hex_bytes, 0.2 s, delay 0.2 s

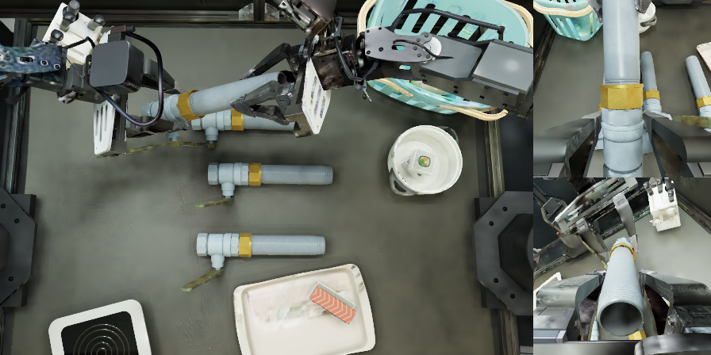R -21 501 183, -89 46 1, 23 43 87, 33. L -111 557 181, 79 61 0, 0 0 -100, 38. Camera 734, 2 99 15, 100 -2 0

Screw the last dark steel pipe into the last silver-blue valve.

7FB8047FD809810CE3FFF7FD7FE803800800800FFF
